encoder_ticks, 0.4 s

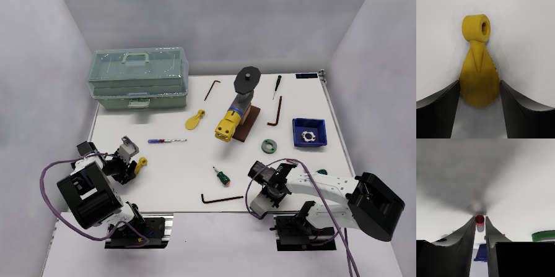R joints 51 70 28 -49 11 -84, 144 -234 17, 14 -14 -98, 71 71 0, 12. L joints 34 81 34 -36 38 76, 219 361 22, 44 -44 -78, -69 -72 2, 51. Camera -167 25 946, 50 2 -87, -1 -100 -2
2626,2849,2370,1489,2176,1094,12,2438,2968,2439,1642,2482,2909,51

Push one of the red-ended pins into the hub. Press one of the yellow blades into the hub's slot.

2551,2787,2509,1374,2099,1100,0,2323,2883,2513,1489,2496,2735,10
